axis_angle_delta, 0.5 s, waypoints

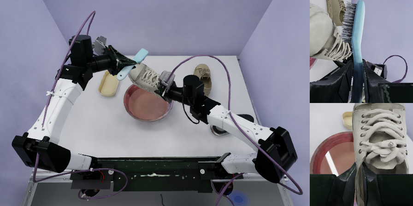R 316 1 233, 51 83 -21, 86 -47 21, 6. L 359 100 359, 57 -76 -31, 6 -34 94, 17. Camera -111 12 849, 50 0 -86, 0 -100 0

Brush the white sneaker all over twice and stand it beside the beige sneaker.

right position: -0.2 0.5 -3.4; rotation: -0.76 -0.56 -0.33 36.7; gripper: 0.0
left position: -1.1 -8.1 -3.2; rotation: -0.05 1.00 0.00 18.9; gripper: 0.0
